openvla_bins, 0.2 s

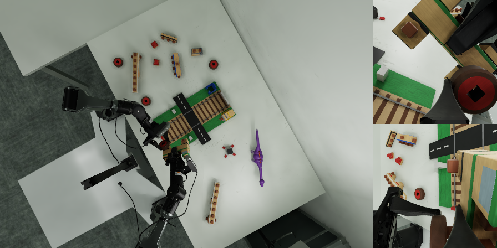R -48 132 1137, -5 -70 72, 38 65 66, 31. L -110 96 1135, 48 72 49, -63 68 -39, 51. Camera 1331, 0 -4 -100

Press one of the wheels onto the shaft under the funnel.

128 128 128 128 128 128 0 129 128 128 134 130 123 27
